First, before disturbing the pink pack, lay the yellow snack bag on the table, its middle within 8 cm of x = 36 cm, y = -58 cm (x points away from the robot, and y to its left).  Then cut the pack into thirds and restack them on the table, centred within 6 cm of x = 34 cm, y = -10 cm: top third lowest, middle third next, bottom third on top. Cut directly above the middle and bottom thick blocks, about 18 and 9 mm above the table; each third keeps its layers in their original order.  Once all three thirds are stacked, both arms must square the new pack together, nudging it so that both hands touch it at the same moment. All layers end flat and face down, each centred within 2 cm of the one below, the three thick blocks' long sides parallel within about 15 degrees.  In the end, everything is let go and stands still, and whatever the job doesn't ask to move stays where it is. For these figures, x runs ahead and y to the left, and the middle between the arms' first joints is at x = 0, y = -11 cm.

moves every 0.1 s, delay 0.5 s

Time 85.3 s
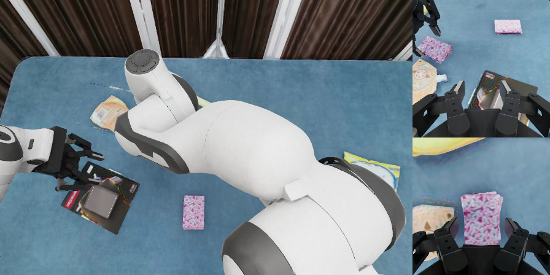C569 R470711337501600498589499455068e531591254 L434688300560580500500500400052e430555220

R499507502
R499508502
R499506503
R498505503
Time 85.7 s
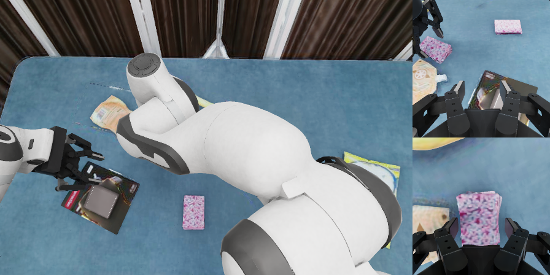C569 R470714336501600497589498455068e531592255 L434688300560580500500500400052e430555220

R498503503
R498502503
R498501503
R498501503
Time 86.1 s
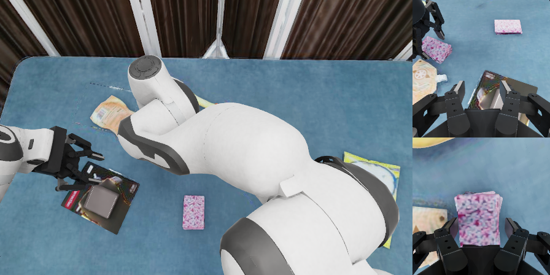C569 R471716336501600497589498455068e531593255 L434688300560580500500500400052e430555220

R499501502
hold
hold
R502501499
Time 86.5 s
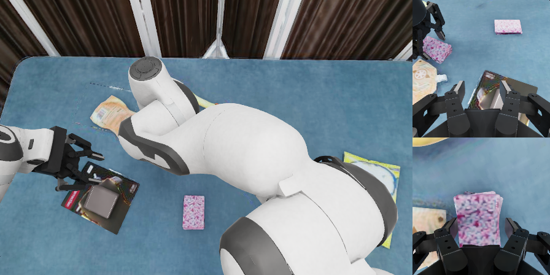C569 R470716336500600498589499455068e531593255 L434688300560580500500500400052e430555220

R502500499
R502500499
R502500499
R502500499
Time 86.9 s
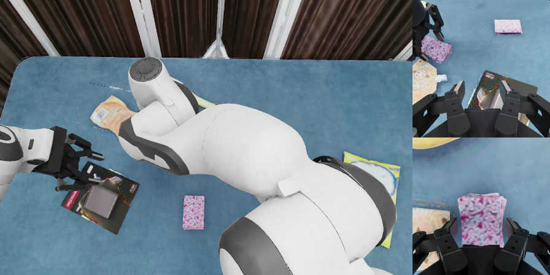C569 R470716337499600499589500455068e531593255 L434688300560580500500500400052e430555220

R502500499
hold
R501498500
R500498500
R500498500
R500498500
R500498500
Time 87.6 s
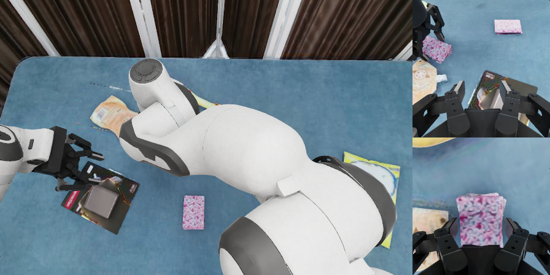C569 R470717336500600499590500456068e531593255 L434688300560580500500500400052e430555220

R500498500
R500498500
R500498500
R500498500
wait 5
R501500499500501500460
R501500499500501500460
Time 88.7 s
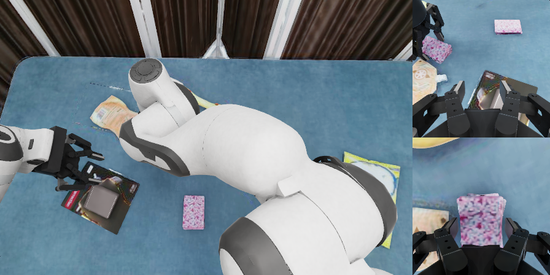C569 R470716337500600500590500456068e531593255 L434688300560580500500500400052e430555220

R501500499500501500460
R501501499500500500460
R501501499500500500460
R500500500500500500460
hold
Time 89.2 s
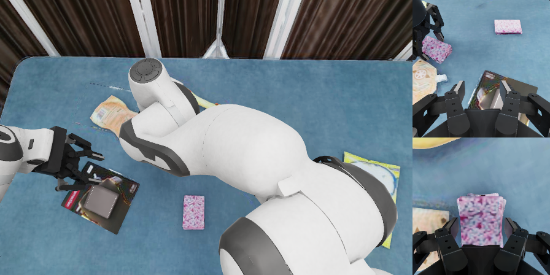C569 R470716337500600500589500455056e531593255 L434688300560580500500500400052e430555220

hold
hold
hold
hold
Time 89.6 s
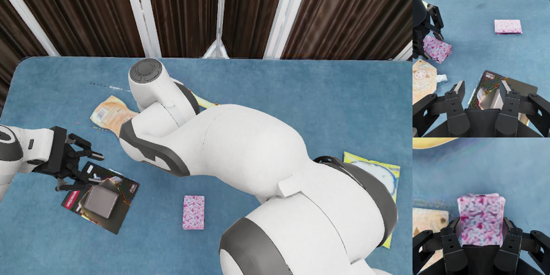C569 R470716337500600500589500455056e531592254 L434688300560580500500500400052e430555220

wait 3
R500489499
R500479499
R505473489500498500490
R509470477499495500490
R514477462498492499490
R518485452498489499490
R518492454499489500490
R518496454500488501490
R519497454500487501490
R517497459500488501490
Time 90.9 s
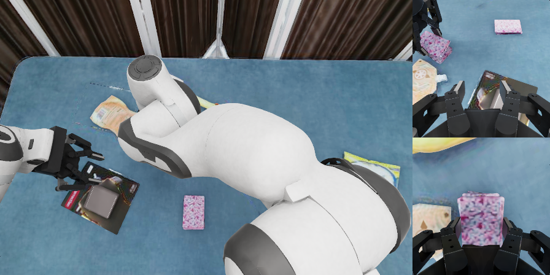C569 R471710334500600500590500456056e533587252 L434688300560580500500500400052e430555220

R518496458500487501490
R518495457500487501490
R516494461500488501490
R516494460500488501490
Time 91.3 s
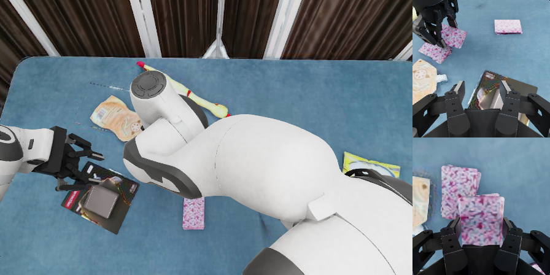C569 R476709320501600500593499464056e536578246 L434688300560580500500500400052e430555220

R517493459501487501490
R515494463501488502490
R516494462501487502490
R517493461501487501490
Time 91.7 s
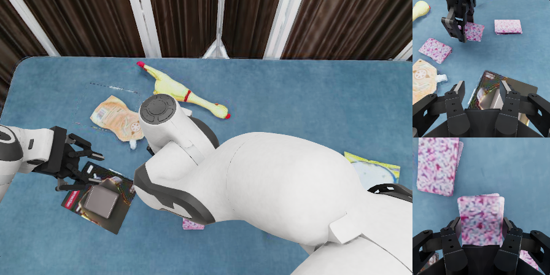C569 R481709307501600499596498473056e539571240 L434688300560580500500500400052e430555220

R516493465501488501490
R514494467501488501490
R512495471501489501490
R510496475501490501490
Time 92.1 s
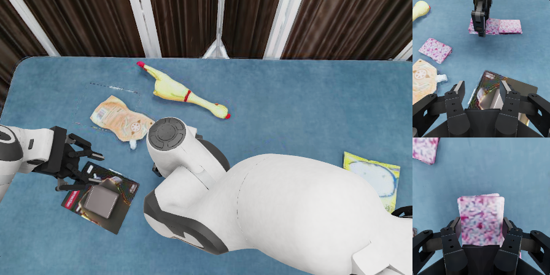C569 R486709295501600499599499483056e541566234 L434688300560580500500500400052e430555220

R507496484501492502490
R504500491501494502490
R502503497501495502490
R500506500501496501490
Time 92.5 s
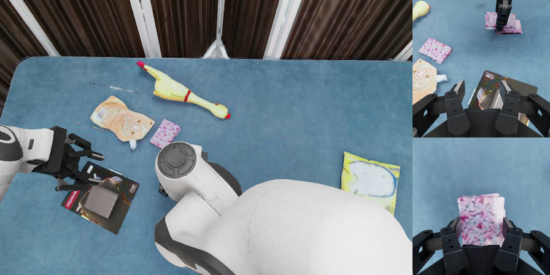C569 R490709283501600499600499492056e543562228 L434688300560580500500500400052e430555220

R499506503501496501490
R498507505
R497509507
R496511507
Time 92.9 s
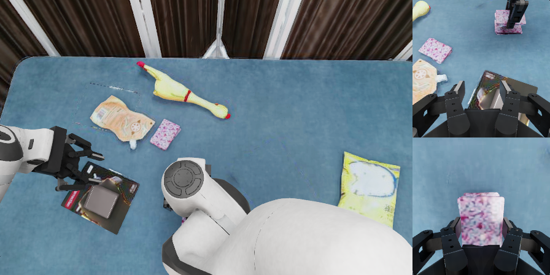C569 R493710277501600499600499497056e544560225 L434688300560580500500500400052e430555220

R494514507
R493513506
R491511505
R491508506
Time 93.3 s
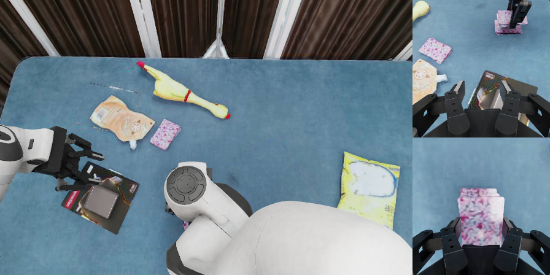C569 R494711276502600500600498499056e544560225 L434688300560580500500500400052e430555220

R491506507
R492505508
R492505508
R492505507
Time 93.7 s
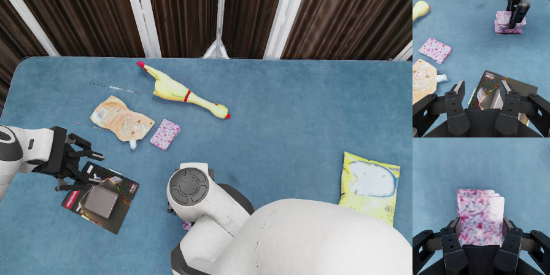C569 R495713276501600500600499500056e544561226 L434688300560580500500500400052e430555220

R493505506
R495504505
R497502503
hold
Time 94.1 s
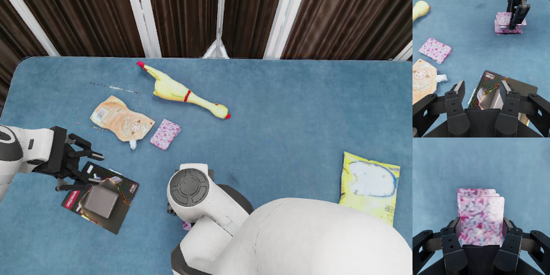C569 R494713276501600500600499500056e543561227 L434688300560580500500500400052e430555220

hold
R502498499
R502498499
R502498499
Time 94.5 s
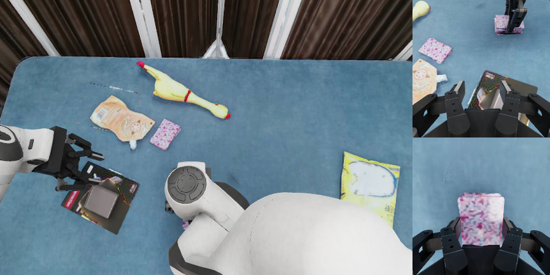C569 R493714278500600500600500500056e543562229 L434688300560580500500500400052e430555220

R502498499
R502498499
R502498499
R502498499
R502498499
R502498499
R502498499
R502498499
R502498499
R502498499
R502498499500500500529
R501498499500501500529
R501499500500501500529
R500500500500500500521
R500500500499500500508
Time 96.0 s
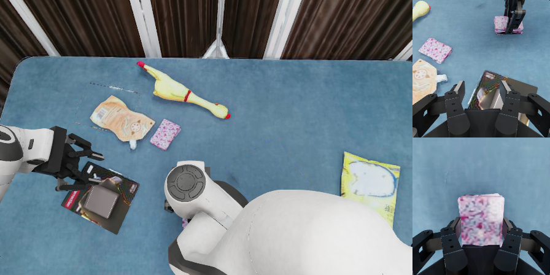C569 R492715278500600500600500500056e543563229 L434688300560580500500500400052e430555220

hold
hold
hold
hold
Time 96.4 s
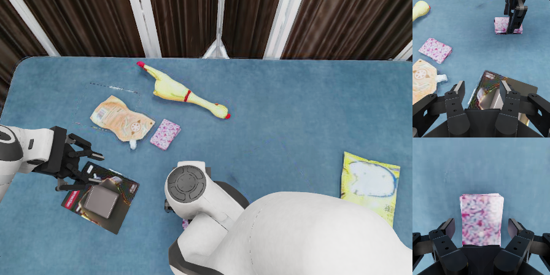C569 R493714278500600500600500500085e543562229 L434688300560580500500500400052e430555220

R499501499
R499501499
R499501499
R498488501
R497476503
R492473518500503500500
R489474533501506500500
R486481542501508500500
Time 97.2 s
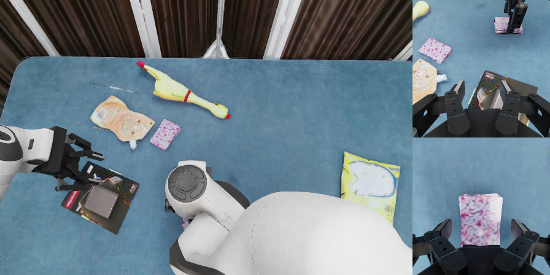C569 R493714278500600500600500500085e543562228 L434688300560580500500500400052e430555220

R482491547501510500494
R480500548500511501494
R478508550499512501495
R481513538498510501500
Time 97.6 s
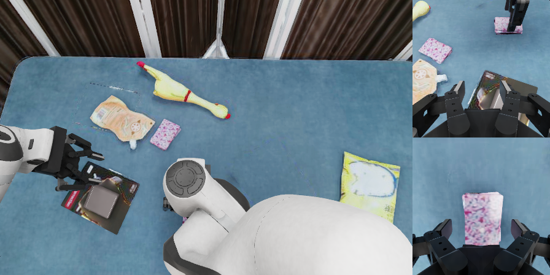C569 R492708280501600499600499497085e544561226 L434688300560580500500500400052e430555220

R479516539498510500500
R478516541498510500500
R476514547499511499500
R480512539499509499500
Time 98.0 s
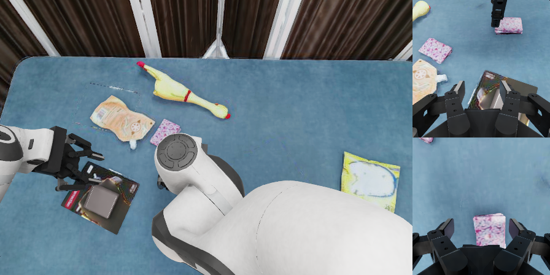C569 R488703293500600501599500489079e544562228 L434688300560580500500500400052e430555220

R480512541500510499494
R480513543500510499494
R478513548500512499494
R482513540500509499500
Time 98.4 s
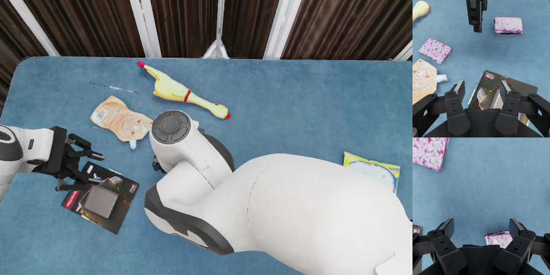C569 R484704303499600500598500480079e542566235 L434688300560580500500500400052e430555220

R481513540500509499500
R482514538500509499500
R482513538500509499500
R483512536500509499500
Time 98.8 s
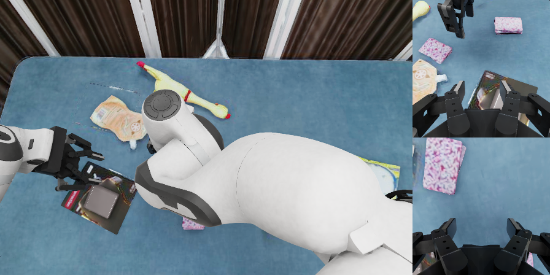C569 R480705314499600500596500472073e540572241 L434688300560580500500500400052e430555220

R486512529500508499500
R487512525500507499495
R489511521500506499495
R490510519500505499500
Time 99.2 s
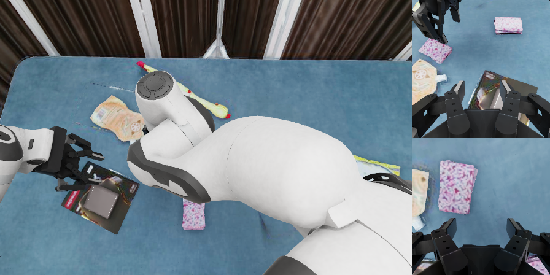C569 R476705324499600500594500465073e538578246 L434688300560580500500500400052e430555220

R491510517500505499500
R491509516500505499500
R492510516500505499500
R492510516500505499500
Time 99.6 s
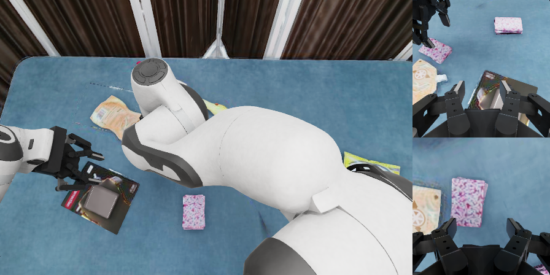C569 R473706330499600499592500461068e536582250 L434688300560580500500500400052e430555220

R493510513500504499500
R494510511501504499500
R495509508501503499500
R495509506501503498500
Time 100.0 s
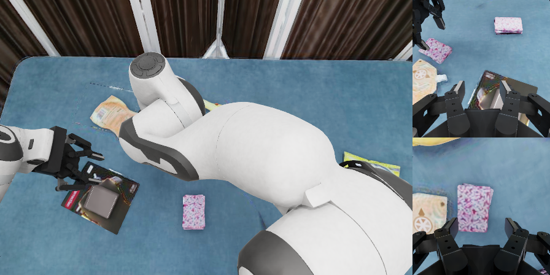C569 R472706333499600499591500458068e535585251 L434688300560580500500500400052e430555220

R496508506501503498500
R496508506501503499500
R496508505
R497506504
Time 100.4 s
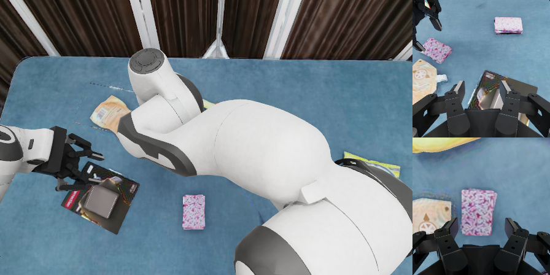C569 R471707335499600499590501457068e534586252 L434688300560580500500500400052e430555220

R499504503
R500501502
hold
R500498500
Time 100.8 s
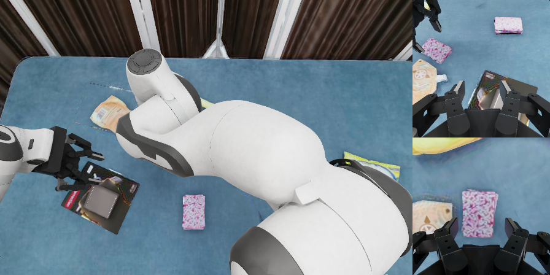C569 R471708336500600500590500455068e533587252 L434688300560580500500500400052e430555220

R500498499
R500498498
R501498498
R501498498
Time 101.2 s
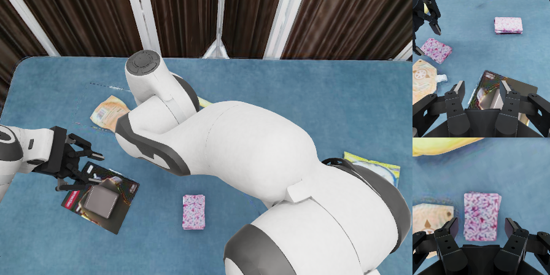C569 R470709337500600500589500455068e532589253 L434688300560580500500500400052e430555220

R501498498
R501499498
R501498498
R501499498
R501499498
R501499498
R501499498
R501499498
R501499498
R501499498
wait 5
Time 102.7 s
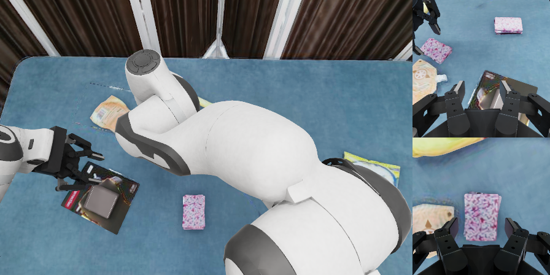C569 R470709337500600500589500455068e532589253 L434688300560580500500500400052e430555220

hold
hold
hold
hold
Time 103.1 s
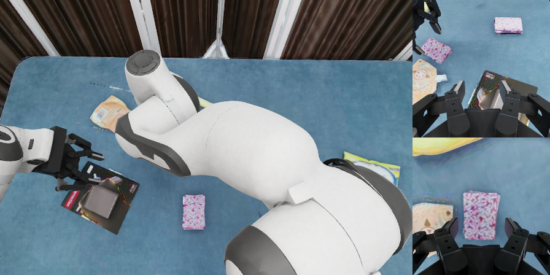C569 R471709336500600500589500455068e532588253 L434688300560580500500500400052e430555220

R499506500
R498512500
R498517500
R498520501500501499500
R498518502
R498518504
R498517505
R498515506
R498515507
R498515507
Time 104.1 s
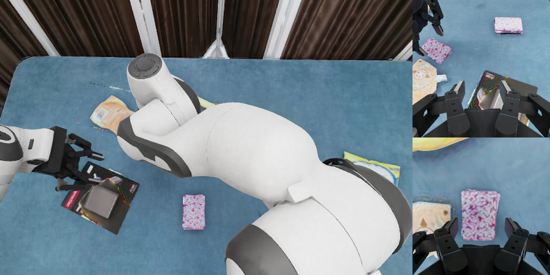C569 R471712335500600499589500455068e532589253 L434688300560580500500500400052e430555220

R499515508
R499515508
R499512508
R499510509
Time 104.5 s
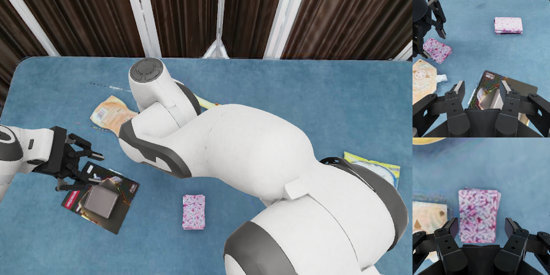C569 R470714334499600499589500455068e532590254 L434688300560580500500500400052e430555220

R499509509
R499508509
R498508509
R498508508
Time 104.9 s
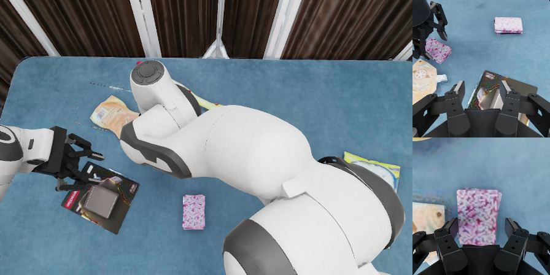C569 R470716334499600498589500455068e532591254 L434688300560580500500500400052e430555220

R497506507
R498503505
R499501504
R500500500500500500500
R500500500
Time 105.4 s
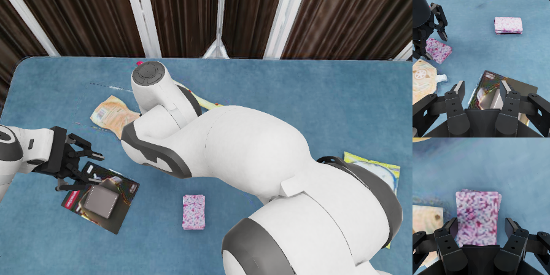C569 R471718335499600499589500454068e531592255 L434688300560580500500500400052e430555220

hold
hold
R500500499500500500460
R500500499500500500460
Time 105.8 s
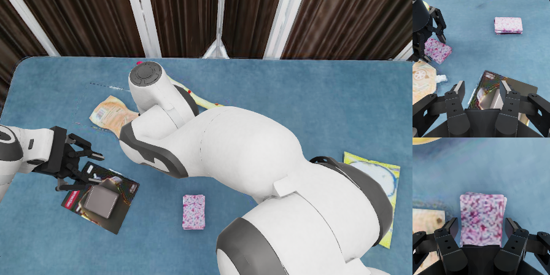C569 R470718336500600500589500454068e530594255 L434688300560580500500500400052e430555220

R501500499500500500460
R502504497499500500460
R502503497499500500460
R502503498499500500460
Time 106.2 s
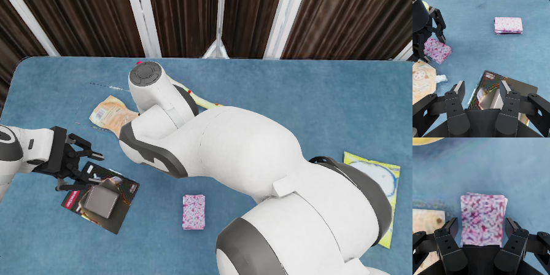C569 R469718336500600500589500454066e530594255 L434688300560580500500500400052e430555220

R502503498
R502503498
R502503498
R502503498
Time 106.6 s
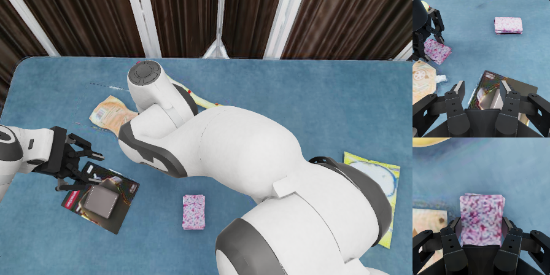C569 R469718337500600500589500454056e530594255 L434688300560580500500500400052e430555220

R502503498
R502503498
R502503498
R502503497
R502503497
R502503497
R502503497
R502503497
R502492497
R502481498
R503470496
R503459495
R509458480499496500490
R515460465498493500490
R521470450497490500490
R527478440497488499490
R527484444498488500490
R528486443499488500490
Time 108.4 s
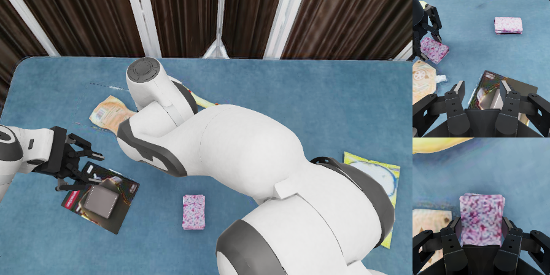C569 R469713338500600502589501454056e531591253 L434688300560580500500500400052e430555220

R528487443500487500490
R526487448500487500490
R527486447500487500490
R528486447500486500490
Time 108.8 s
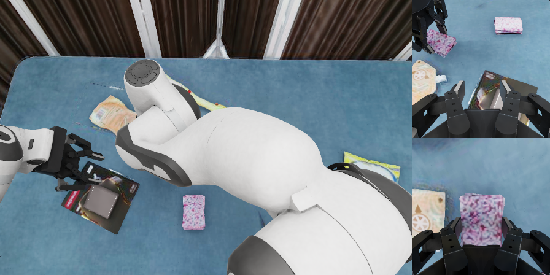C569 R472708327500600500592500460056e533583249 L434688300560580500500500400052e430555220

R527486451501487500490
R529487449501487500490
R530487447501487499490
R528487451501487499490
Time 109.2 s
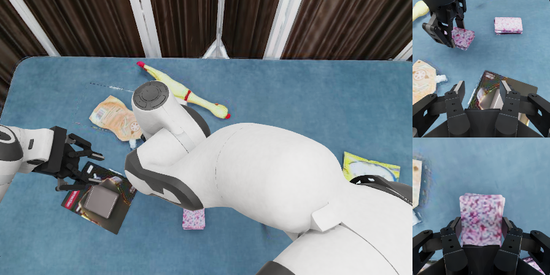C569 R476709315500600499595500468056e536575243 L434688300560580500500500400052e430555220

R529487449501487499490
R530488448501487499490
R529488452501488499490
R528490454501488499490
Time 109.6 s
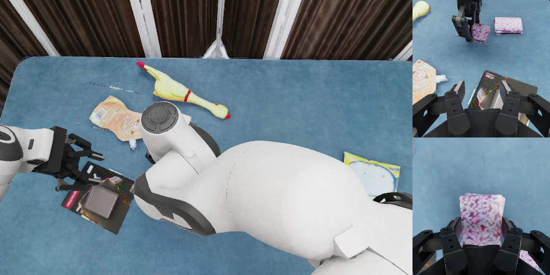C569 R481708303499600499597501478056e539569237 L434688300560580500500500400052e430555220

R527491459501488500490
R525492463501489500490
R522492471501492500490
R519496478501494499490
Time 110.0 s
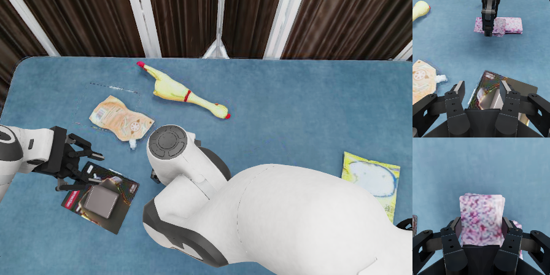C569 R485708291499600499599500487056e541564231 L434688300560580500500500400052e430555220

R516500483501496499490
R514503486500497500490
R513503488501497499490
R512504490501497499490
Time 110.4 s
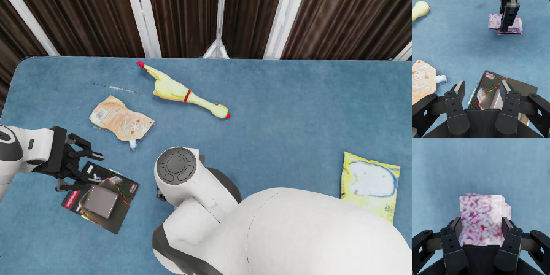C569 R489708282499600499600501496056e543561227 L434688300560580500500500400052e430555220

R511506492501497499490
R510508493
R509510493
R507508493
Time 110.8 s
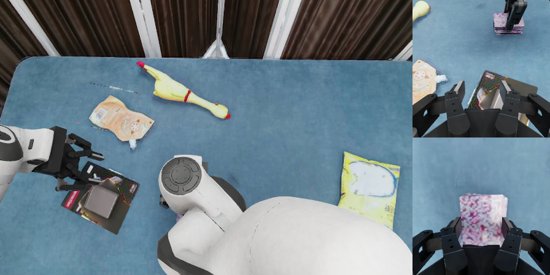C569 R490709279499600499600501497056e543560225 L434688300560580500500500400052e430555220

R507506493
R506503493
R506501494
R506501494
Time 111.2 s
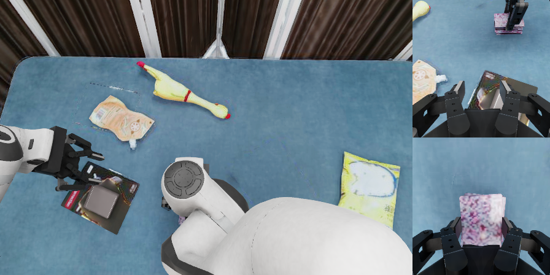C569 R491710279499600500600501499056e543561226 L434688300560580500500500400052e430555220

R506501494
R506501495
R505500495
R503499497
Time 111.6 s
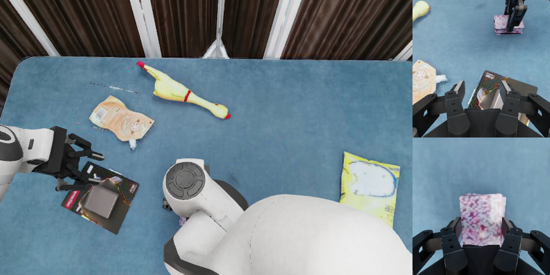C569 R491712279499600500600501499056e543561227 L434688300560580500500500400052e430555220

R502497499
R501496500
R501496501
R501496501
